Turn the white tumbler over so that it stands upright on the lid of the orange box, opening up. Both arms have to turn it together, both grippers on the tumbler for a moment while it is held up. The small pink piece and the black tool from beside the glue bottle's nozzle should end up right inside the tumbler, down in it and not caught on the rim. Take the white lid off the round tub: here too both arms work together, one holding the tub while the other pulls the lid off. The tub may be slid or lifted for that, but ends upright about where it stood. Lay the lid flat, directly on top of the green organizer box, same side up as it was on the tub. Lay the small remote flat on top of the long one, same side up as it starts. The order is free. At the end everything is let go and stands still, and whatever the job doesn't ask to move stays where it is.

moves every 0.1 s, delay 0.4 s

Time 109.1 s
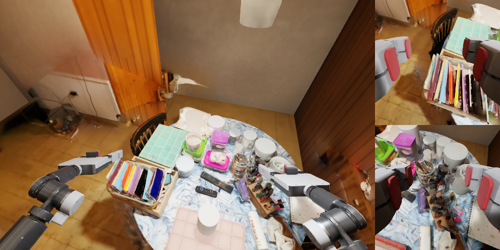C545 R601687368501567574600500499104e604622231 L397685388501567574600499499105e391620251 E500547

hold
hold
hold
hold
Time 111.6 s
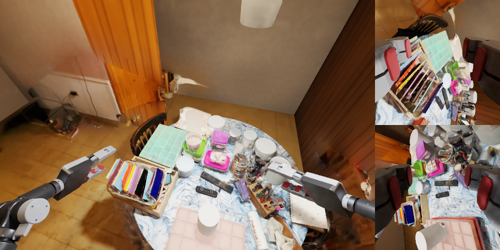C545 R600682353464564568554574459105e630612223 L398682378522556580553425539105e390621236 E500547

R467508474483506520500 L535489461503522500500
R462509473481506519500 L542488457504527503500
R461510473480505519500 L543487456504527503500
R460511472480505520500 L544485457504528503500
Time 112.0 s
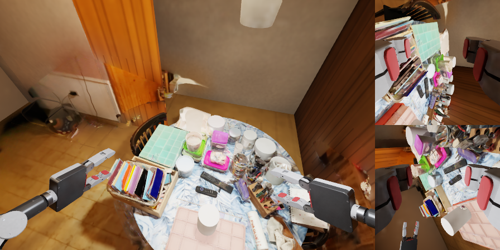C545 R594683344452561563520578440105e634608220 L406678369536548580535414537105e380619228 E500547

R462510474481505518500 L543484460505527503500
R460510473480505519500 L544483460505527503500
R461510473480506519500 L544484460505527503500
R461511473480506519500 L545484460505528503500
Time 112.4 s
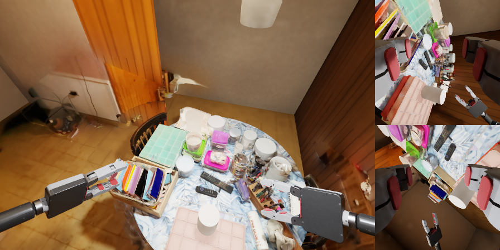C545 R577687331438561549492558419105e634609222 L426673350564545562548413514105e359609229 E500547

R460513478483505517500 L544483461505528503500
R458514484485504515500 L545483460506528503500
R460514493489503511500 L545483461506527502500
R465514501494502506500 L544484463505526502500
